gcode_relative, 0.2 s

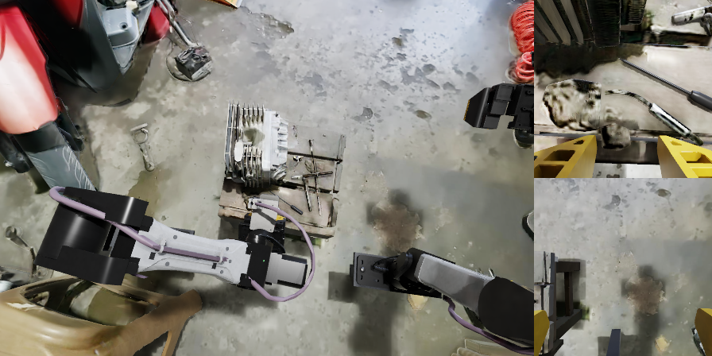R 275 -361 634, 45 -2 -89, -3 -100 1, 94. L 91 24 366, 66 -6 -75, -1 -100 7, 39. Camera -14 9 1054, 29 4 -96, 13 -99 0

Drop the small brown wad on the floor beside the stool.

T2 G91 G1 X0.4 Y1.0 Z-4.9 A0.9 B0.1 C-0.5 S38.7
